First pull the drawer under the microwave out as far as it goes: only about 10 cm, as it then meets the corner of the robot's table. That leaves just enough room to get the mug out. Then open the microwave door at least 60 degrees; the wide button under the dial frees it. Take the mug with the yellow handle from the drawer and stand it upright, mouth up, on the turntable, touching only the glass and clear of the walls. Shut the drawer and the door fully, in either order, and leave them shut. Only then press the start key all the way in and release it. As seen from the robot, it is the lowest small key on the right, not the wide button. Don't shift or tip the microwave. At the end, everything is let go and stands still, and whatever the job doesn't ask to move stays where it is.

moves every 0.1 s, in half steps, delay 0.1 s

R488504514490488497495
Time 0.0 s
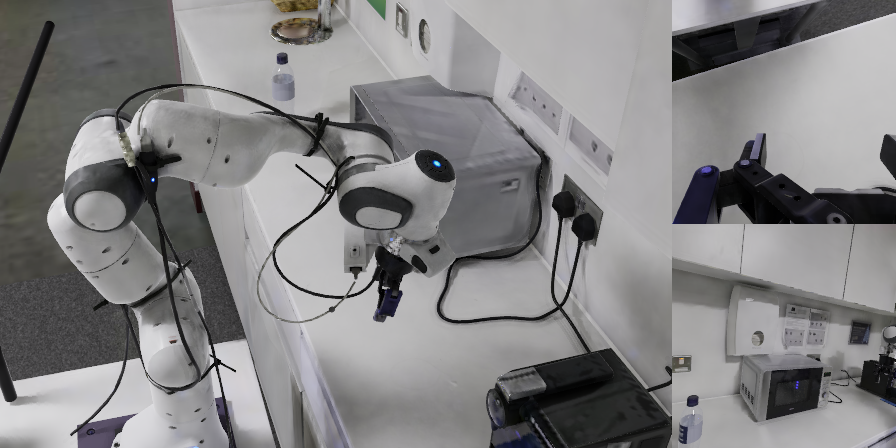C537 R523754538477596516501484599088e422664511

R474508528480474497495
R463512541471462494490
R456512546467456491494
R454510542466456490490
R455508537466458490495
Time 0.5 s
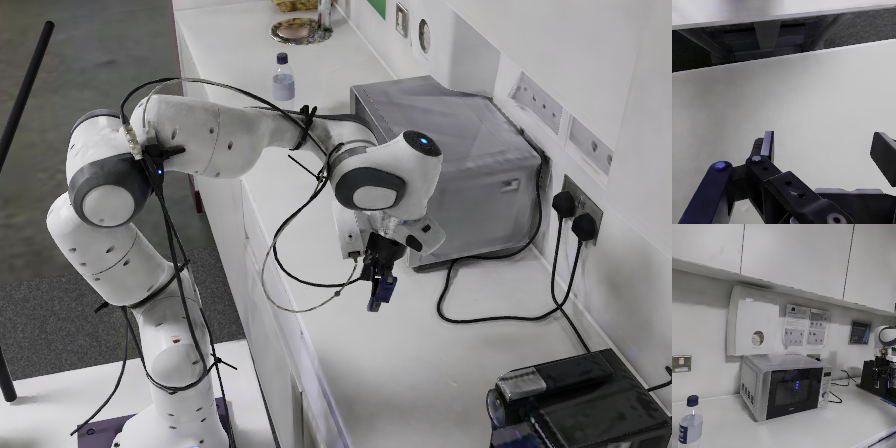C537 R517757546477597497479498598076e421664512

R457508533466460490489
R457508533466460490494
R457508533466460490490
R457508533466460490495
R457508533466460490490
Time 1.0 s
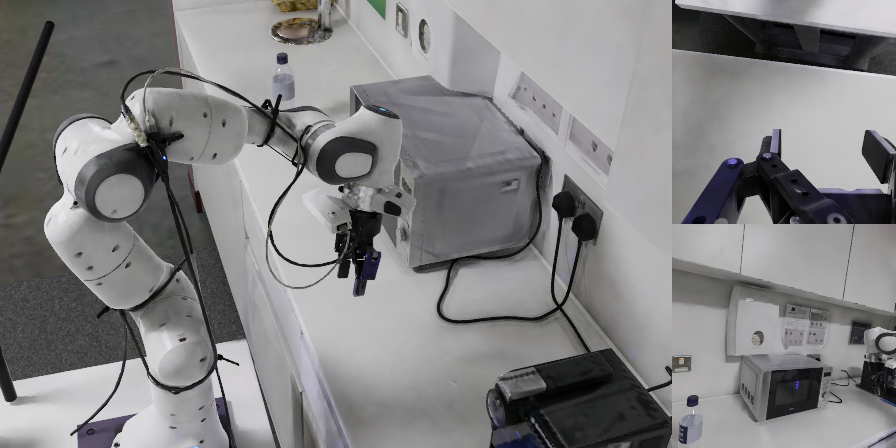C537 R510760554486596475455517588063e419664513

R457508533464460491494
R457508533463460489490
R460508533463460489494
R461508535463460492491
R462510537463460492494
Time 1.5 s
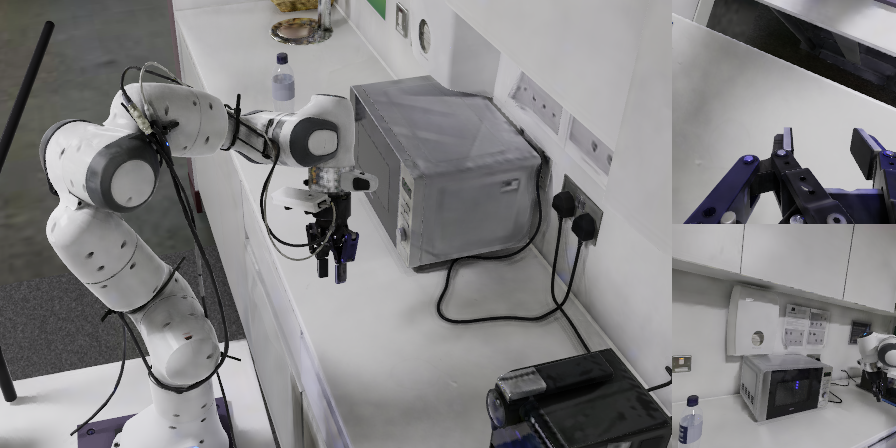C537 R500762563504588452433538564048e418664515

R463510538463460492491
R464510540463460492494
R466510541463460492490
R466508546464460491494
R467506550464460491491
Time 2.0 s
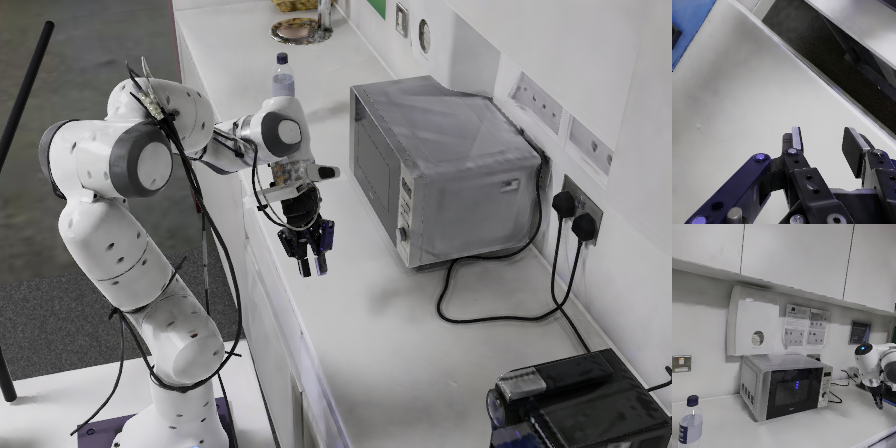C537 R492766571524575439421552533032e420664519

R468504552464460491495
R468506555464462491490
R466506556464462491495
R465508559464462491491
R465510559464462491495
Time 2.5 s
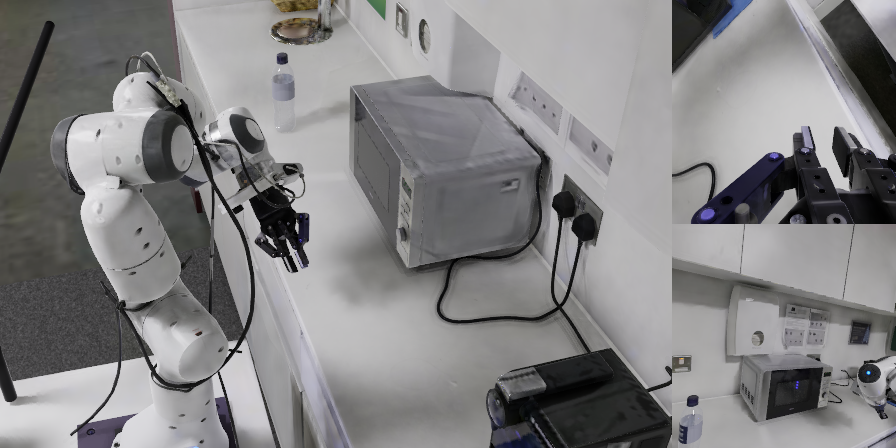C537 R484768579546560434420560498022e426664526

R464512560467462491489
R465512561467462491494
R463512563467462491489
R462514564466460490495
R459516563466460490489
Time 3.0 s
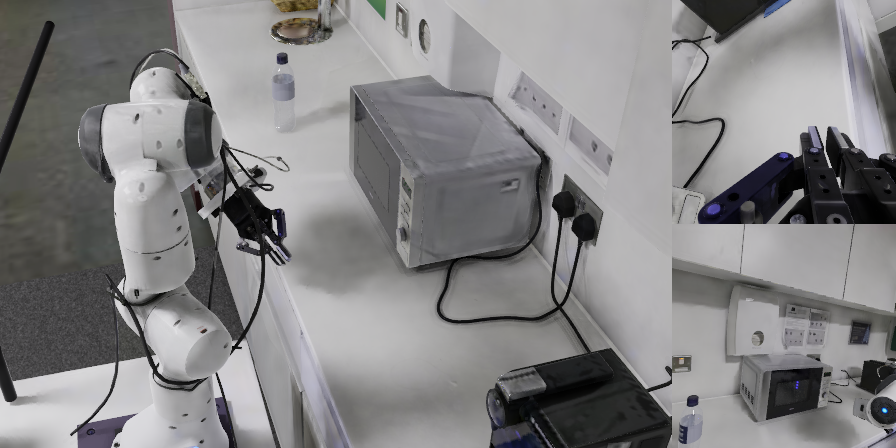C537 R477771588567543439428559463006e435666538

R459518563467462491494
R459518563467462491495
R459518563467462491500
R457518564467462491500
R456518566467460491500
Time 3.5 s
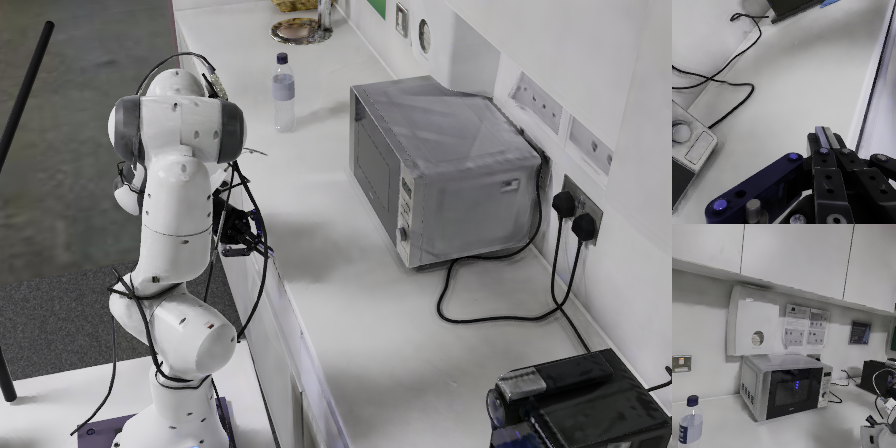C537 R470774597582530451443553437000e441671550

R456518566464460491500
R456516566464460491500
R455516564464460491500
R456516563464460491500
R456516563464460491500
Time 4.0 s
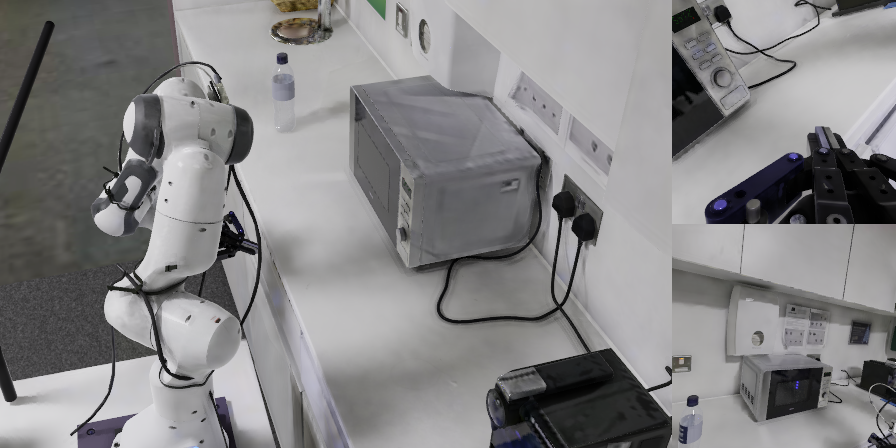C537 R461779607594517471467540415000e442679563

R456516563464460491500
R456516563466460490500
R456514563465460488500
R460514558468462489500
R465512551470466489500
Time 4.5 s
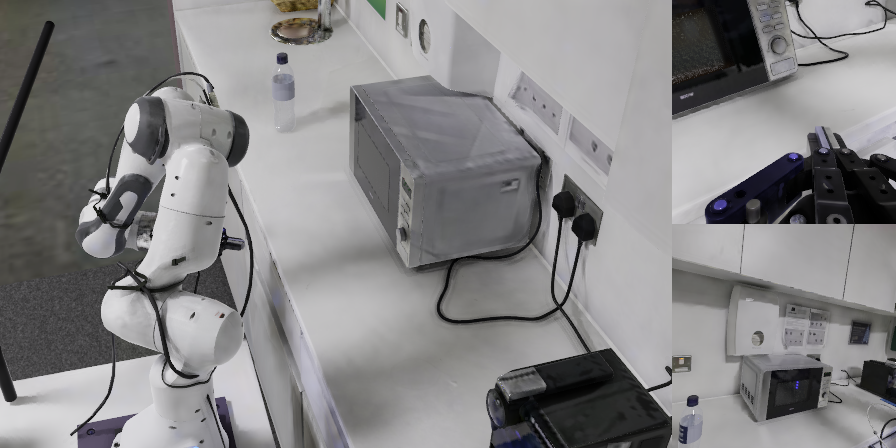C537 R451783618600510498496520402000e440685571

R474508543476472490500
R486502529483480490500
R490498524486484490500
R492498523487486492500
R491498521489486491500
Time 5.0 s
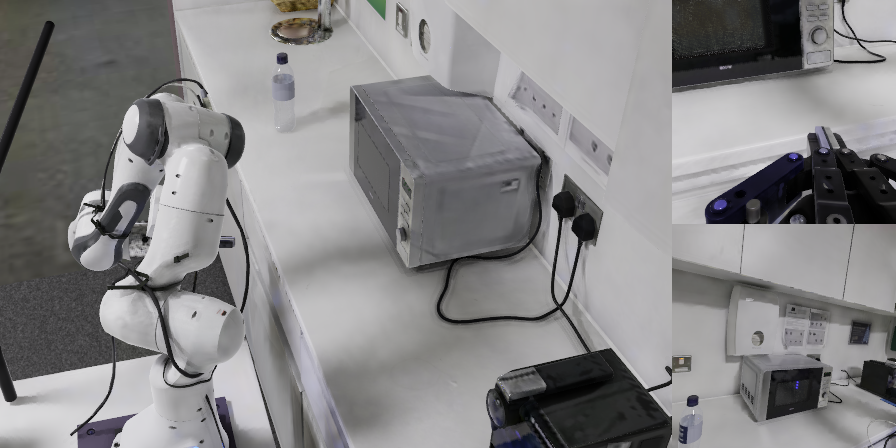C537 R447786624599508511510508401000e438688574

R491498521490486492500
R491500521490486492500
R491500521490486492500
R492500520490486492500
R496498515494490495500
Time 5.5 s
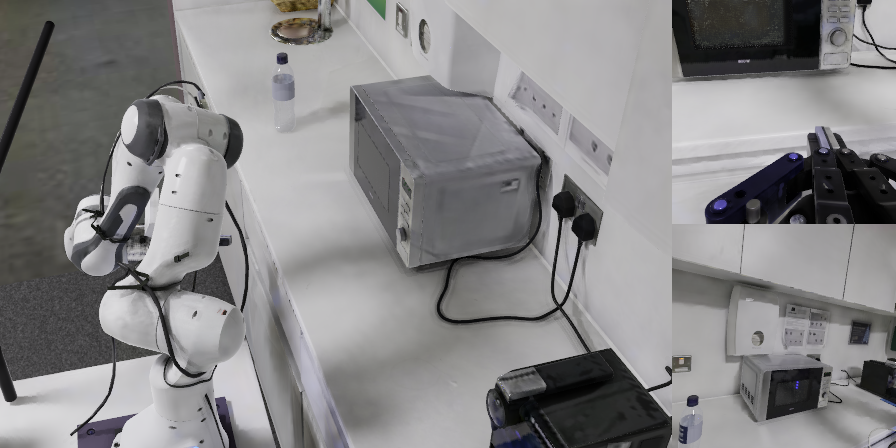C537 R444787626598507518518502402000e437688575

R500498510497494495500
R501496509498496497500
R501496509
R502496510
R502496510
R503496508
R503496508
R503496508
R503496508
R503496508
R503496508
R502498506
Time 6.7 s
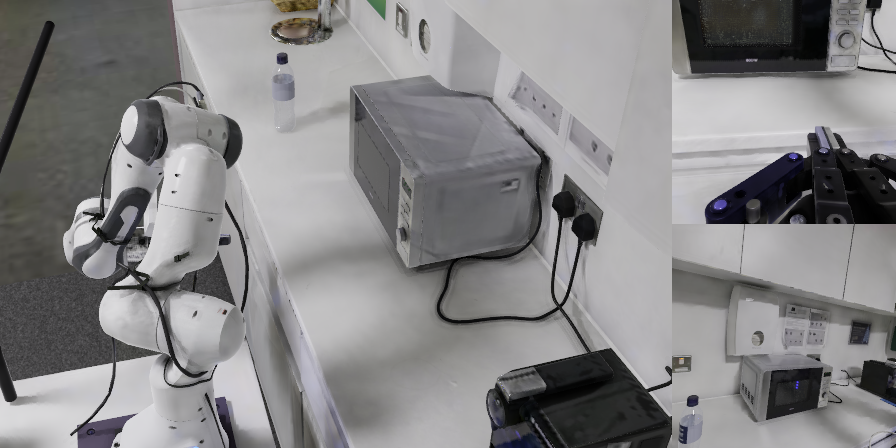C537 R444787627598506520520500402000e436689575

R501498504
hold
hold
R510526510497494507500
R519552521496488515500
R524558520494488516500
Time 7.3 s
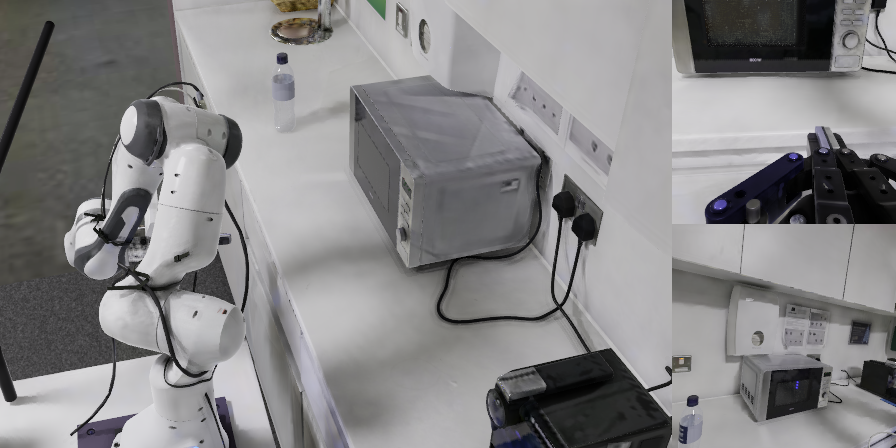C537 R445788628597507522523500403000e437689575

R534568520495488521500
R539574524493488525500
R533560519495490521500
R538554520494494516500
R539550521496498515500
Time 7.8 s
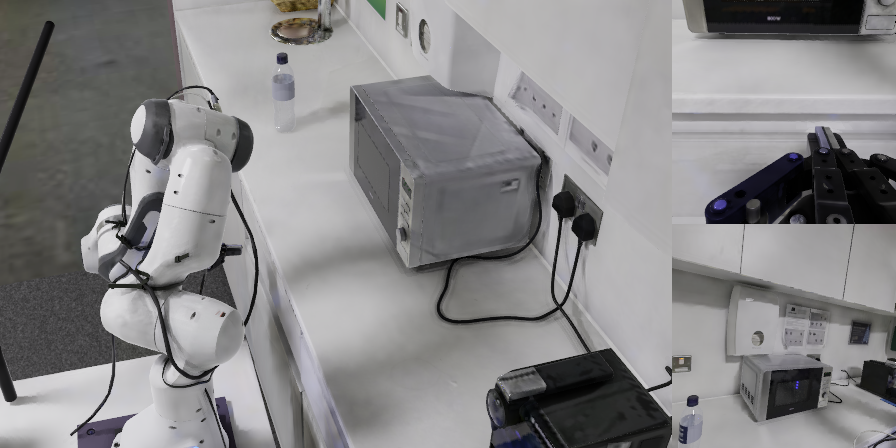C537 R451801634593519530531500405000e442689575

R543546523496500512500
R549544524496500512500
R551536523497502510500
R552530522499502508500
R548524520499502506500
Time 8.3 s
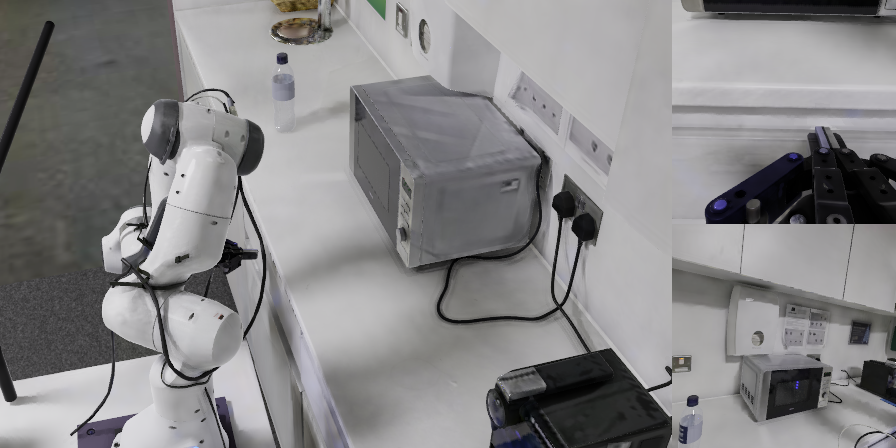C537 R460806638592523531532499405000e446690575

R545520519499502506500
R536518516499502506500
R530516515500504507500
R525514514500504507500
R522514514499502506500
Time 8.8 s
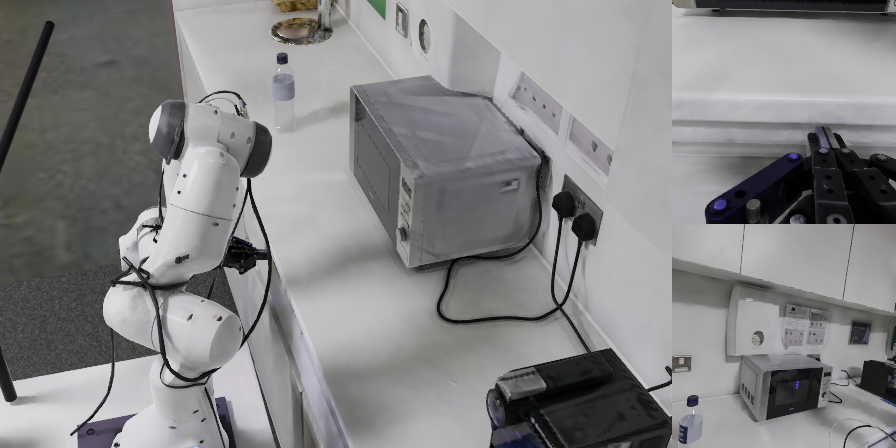C537 R467808640592524531532499405000e449690575

R515520511
R510526508
R506532505501504504500
R502536506502504506500
R502542506502504506500
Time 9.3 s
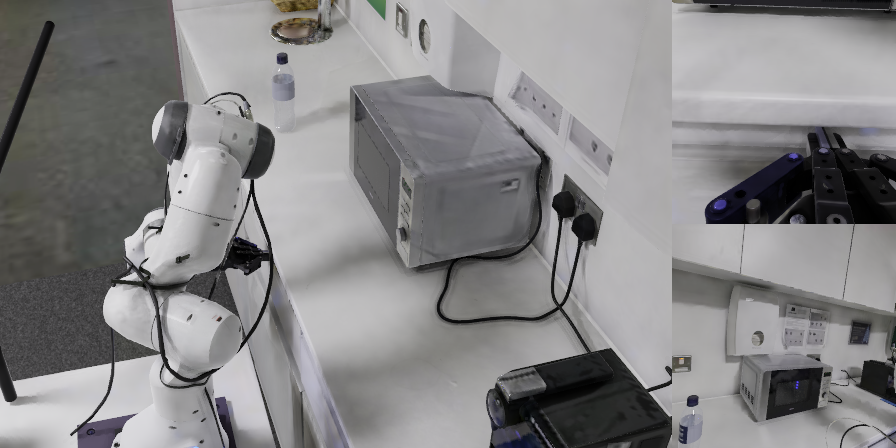C537 R469810640592524531533498405000e450691575

R501544504503504505500
R500556500503504505500
R499572491503504505500
R498590487503504508500
R499610481502506510500
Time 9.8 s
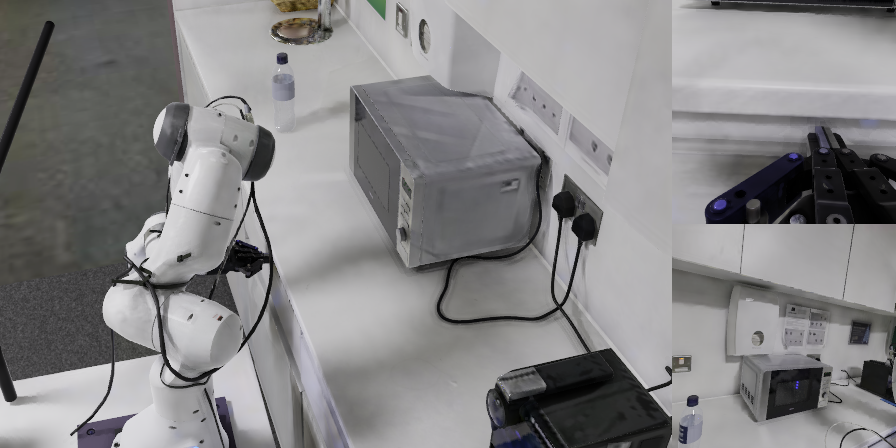C537 R469811641592521532534498406000e450693577

R492612479500506514500
R485612476499508516500
R482614474497508520500
R476614473496508522500
R473614472495508523500
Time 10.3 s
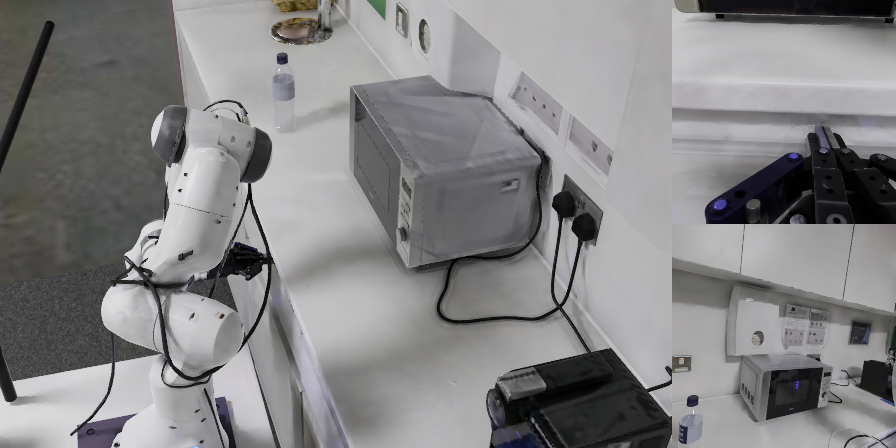C537 R469811641593515534534499406000e449696579

R469614470495508523500
R464614469493508525500
R460614467493508525500
R456614465494508526500
R453614465494508526500
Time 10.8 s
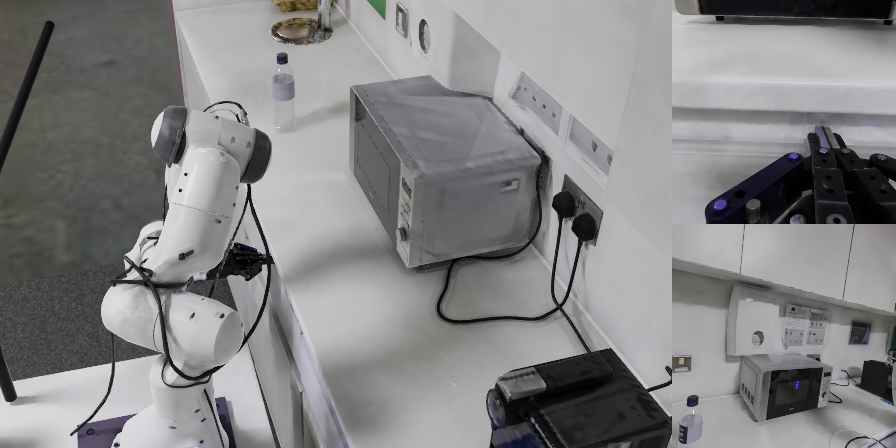C537 R469811641593514534534499406000e448696580

R450614464494508526500
R447614464492508527500
R446614462492508527500
R445614463492508527500
R444614462492508527500
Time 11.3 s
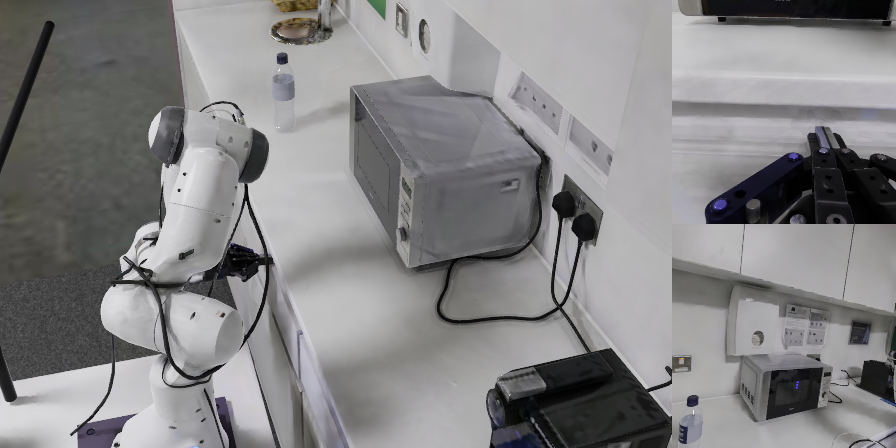C537 R466811640593514534535499406000e447697581

R444614462492508527500
R444614462492508527500
R444614462494508529500
R444614462494510529500
R444614462494510529500
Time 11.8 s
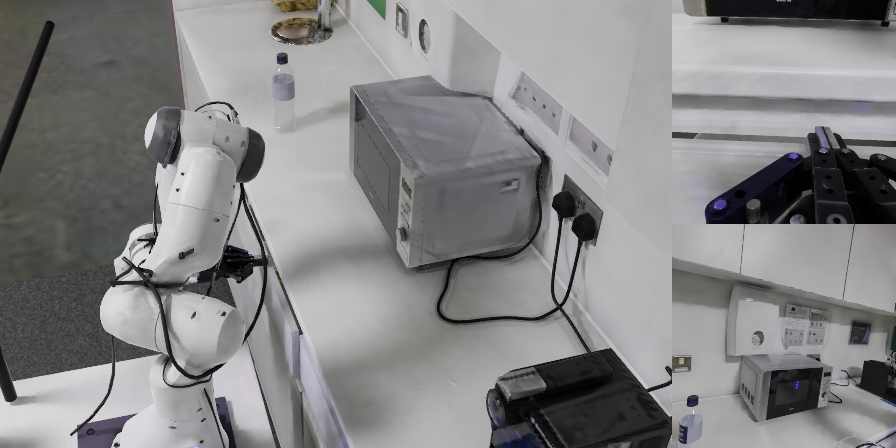C537 R463811639593513535535499406000e445697581

R449614462494510529500
R453614465491510529500
R459614466491510529500
R463614468491510529500
R463614468491510529500
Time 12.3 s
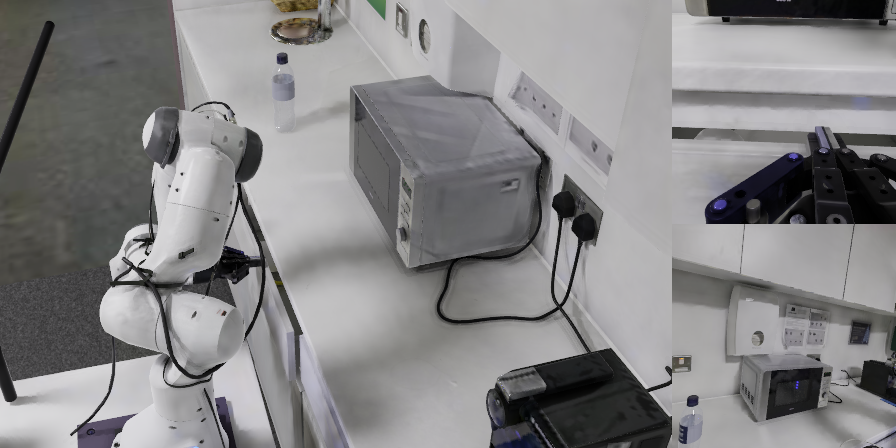C537 R461811638593513535535499406000e444697581

R463614468491510529500
R463614468491510529500
R463614468491510529500
R472576478491510529500
R481540487491510529500
R489508495491510529500
R498474504491508526500
R503474505495506523500
R510478498495504518500
R521492492494504519500
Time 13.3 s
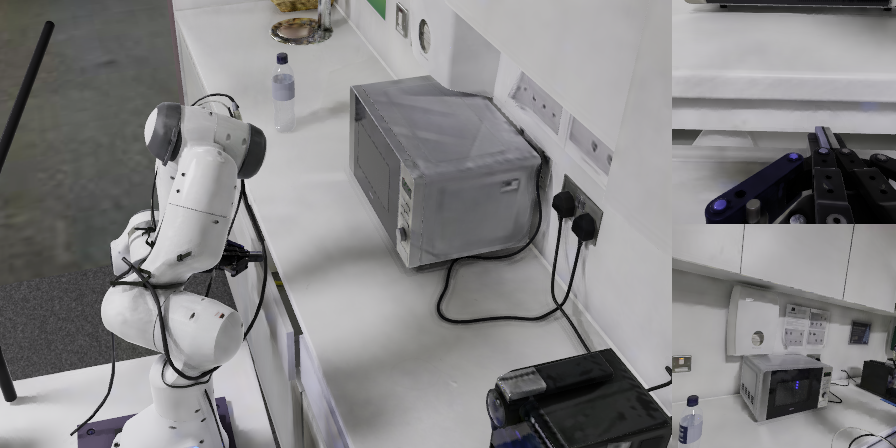C537 R462809641592524532533500406000e447692577

R530504491492504523500
R531510493492506523500
R531510495493504522500
R518512495497504517500
R504516492500502510500
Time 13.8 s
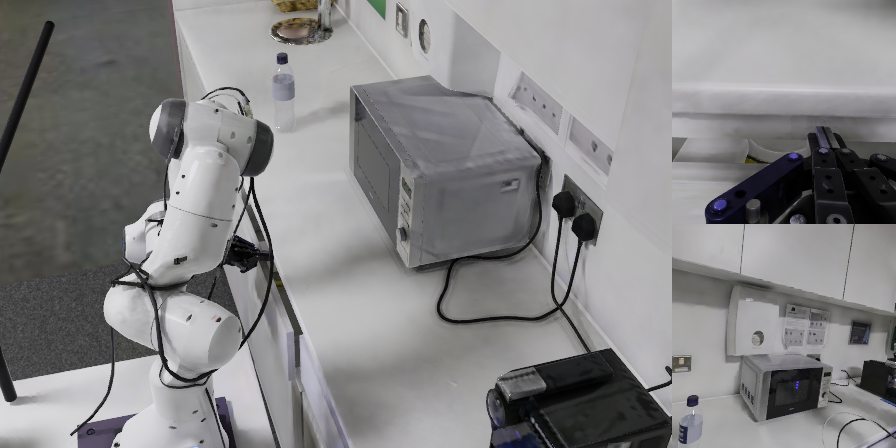C537 R467811641589535529531499405000e450688573

R497520492500500507500
R493528493
R488546494
R483564493502502506500
R464558487501504509500
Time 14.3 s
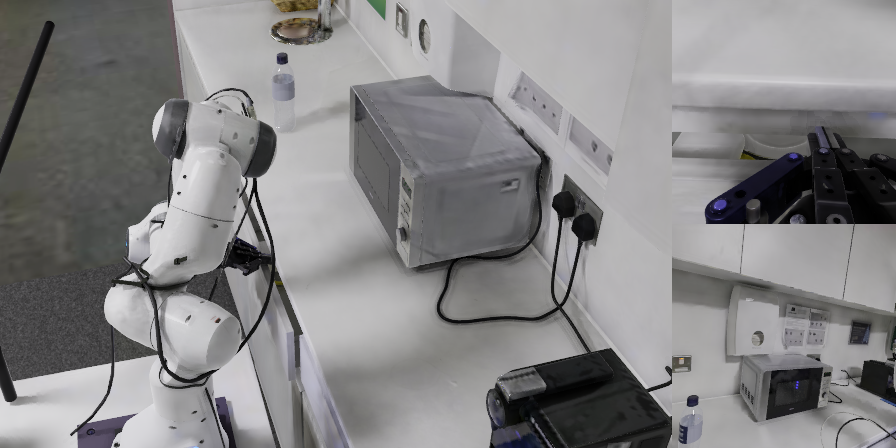C537 R468813641589535530533498406000e451689573

R441558478501504512500
R422560472500504517500
R405560466498506521500
R396560463497506524500
R396560463496504525500
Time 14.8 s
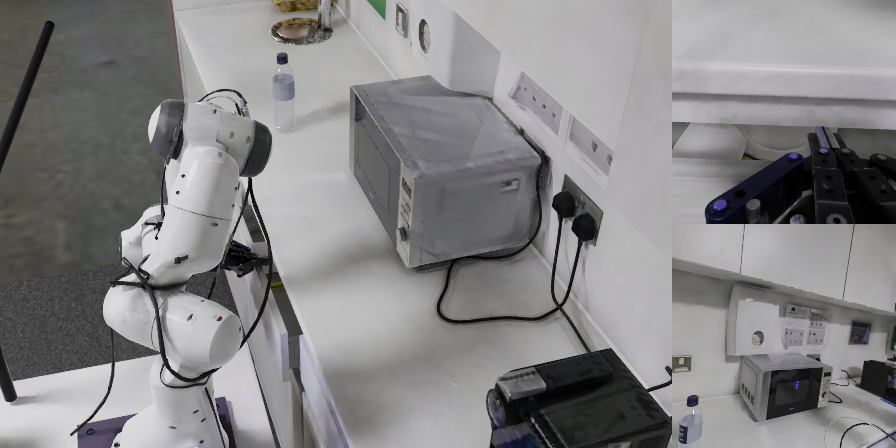C537 R462813639589534530533498406000e449689574

R407560465497504524500
R419560469496504522500
R432558470498506521500
R445558470497508520500
R450558471498508518500
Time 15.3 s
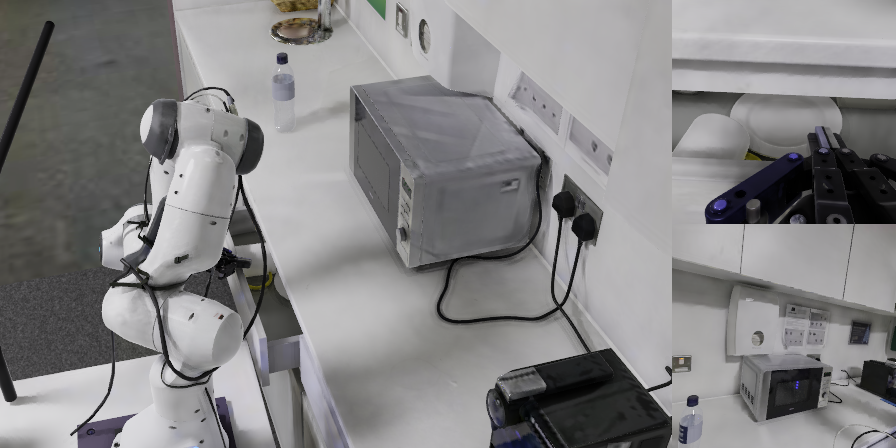C537 R452813637587537532534498406000e445689574

R452558473498508518500
R453558472497508517500
R450558471497508517500
R446558469497508517500
R444558469497508517500
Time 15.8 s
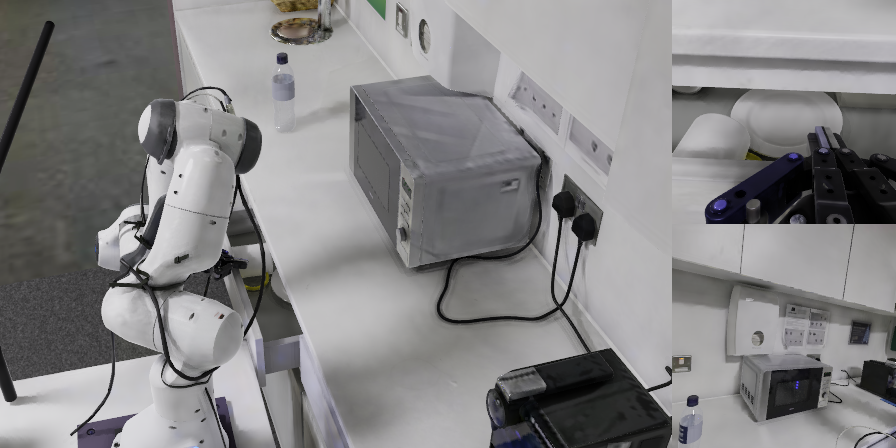C537 R451813637587537532534499406000e445689574

R444558469497508517500
R445558470495508518500
R448560471497508520500
R448560471497508520500
R448560471497508520500
R449560470497508520500
R448560471495508518500
R448560471495508518500
R464522477495508518500
R479484481495508518500
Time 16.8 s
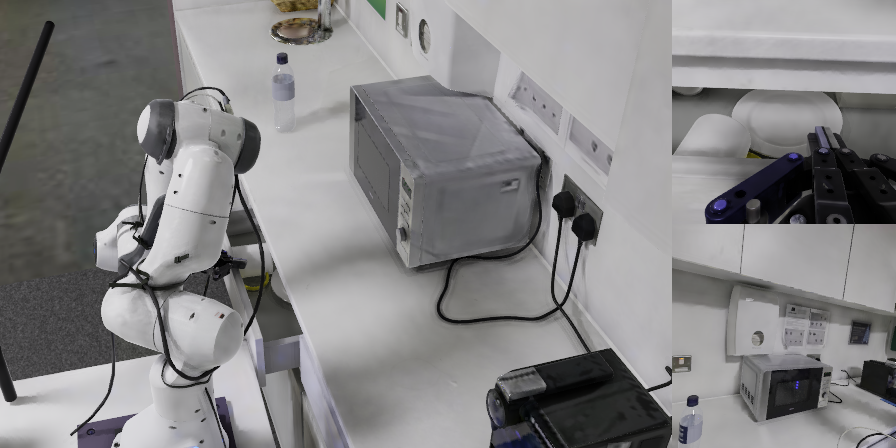C537 R450813637588536532534499406000e444688573

R496448481495508518500
R518412485496506515500
R551384469498504511500
R572372449499504506500
R584372431
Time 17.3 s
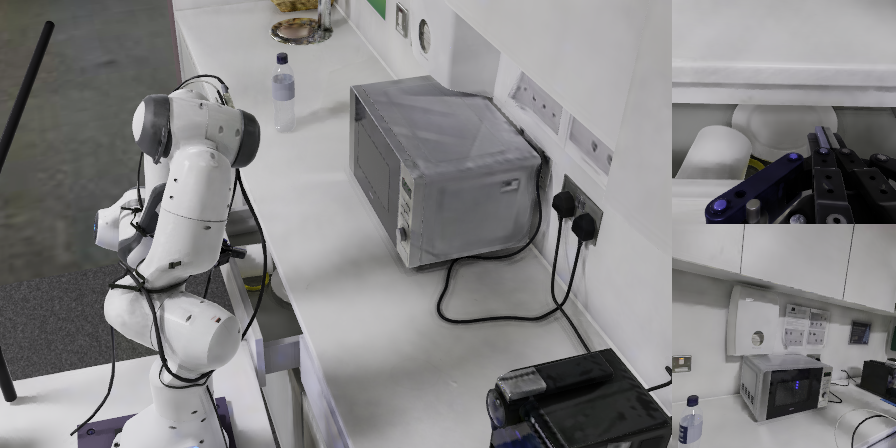C537 R453801636585544528532500405000e442678561

R590378419
R591402421502500499500
R592422425502500499500
R582444435
R585470443501504504500
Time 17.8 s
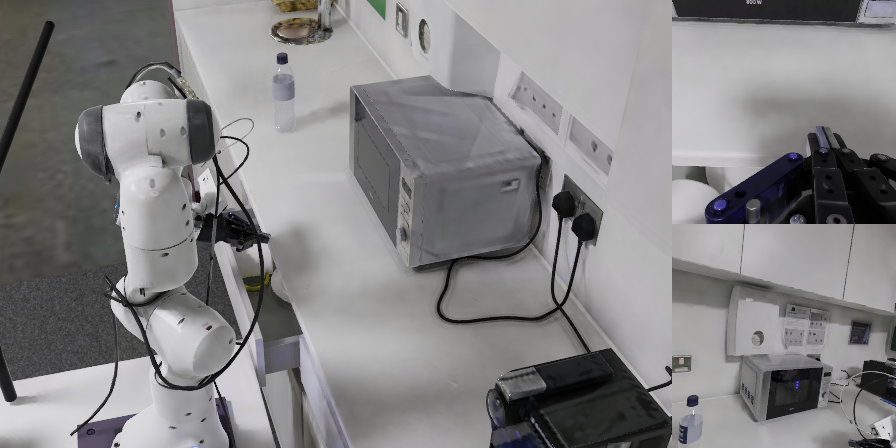C537 R468787627585545529533499406000e431665536

R587488451500504507500
R592502457499504508500
R596508462499502508500
R595514465499502508500
R593516466500502510500
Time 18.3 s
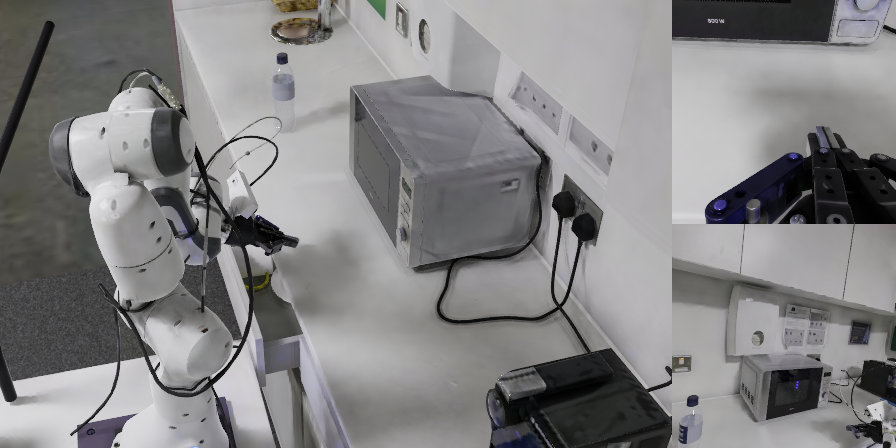C537 R486784619584547528532498405000e425664526

R566514476501504509500
R564514477501504509500
R567514477503502508500
R579518474502502510500
R590522471504504512500
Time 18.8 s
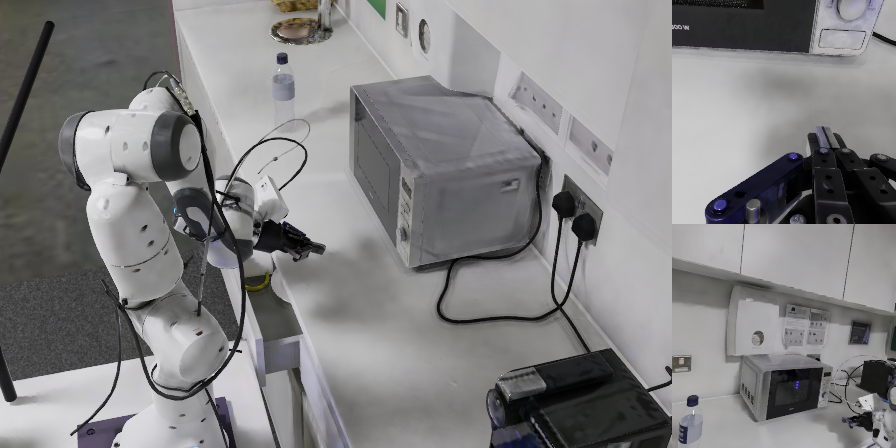C537 R500785615583549528533497406000e428664526

R594526473503506515500
R582526484503506515500
R584524502504504512500
R586524515505504511500
R578524521507504510500
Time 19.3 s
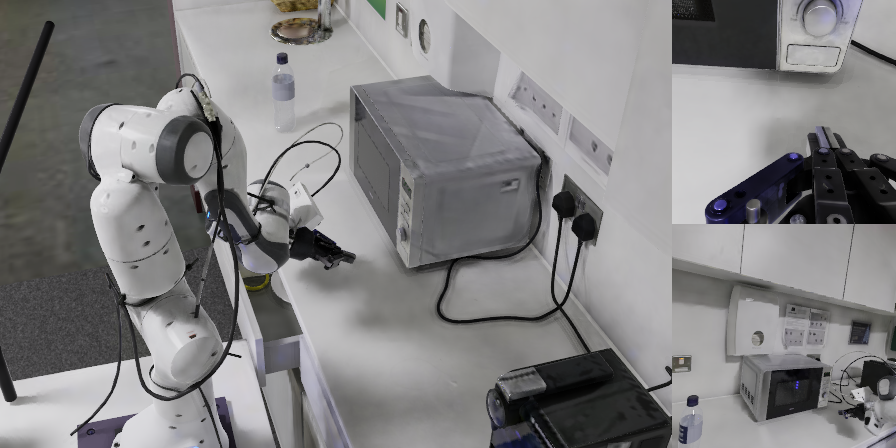C537 R515787610581552526533496406000e434664528

R582526530507504510500
R587526537507504510500
R574524536507504510500
R570524534507504510500
R567524533504502509500
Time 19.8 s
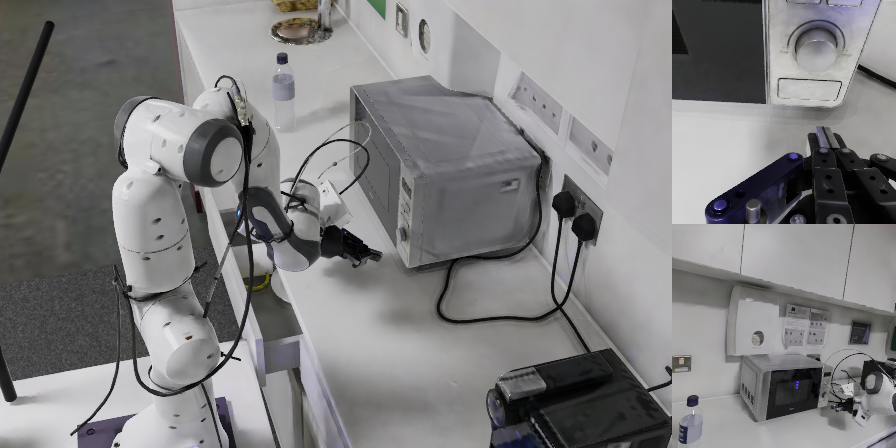C537 R529788612581552526532497405000e445665532

R548520527504502509500
R542518524503502508500
R537516521503502508500
R537514521503500508500
R539512521502500506500
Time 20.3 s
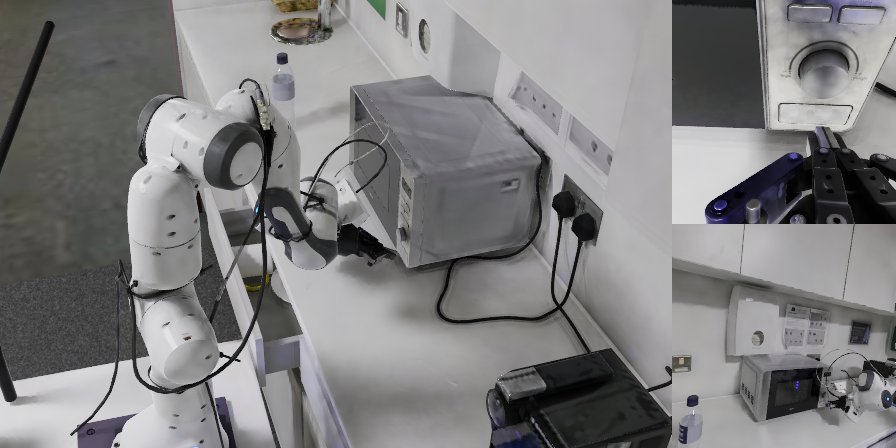C537 R537789616581553526532498405000e452667535

R540514518502500506500
R537514518502502506500
R532514517503502508500
R536512516503502505500
R539510517503502505500
